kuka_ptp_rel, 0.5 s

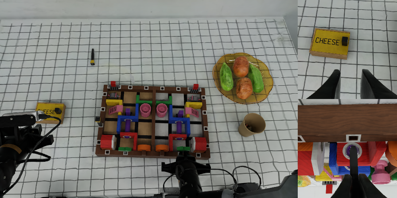R joints 93 78 -29 -53 63 -51, 147 -133 103, 70 -5 -71, 7 100 0, 7. L joints 4 40 -42 -3 53 1, 207 300 235, 68 2 -73, 4 -100 1, 18. Camera 0 -2 866, 42 -3 -91, -4 -100 2

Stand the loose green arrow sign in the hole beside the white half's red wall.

R: PTP_REL {A1 0.12, A2 2.41, A3 1.45, A4 -1.62, A5 -2.20, A6 3.54}
R: GRIP(0.0)
L: GRIP(17.6)
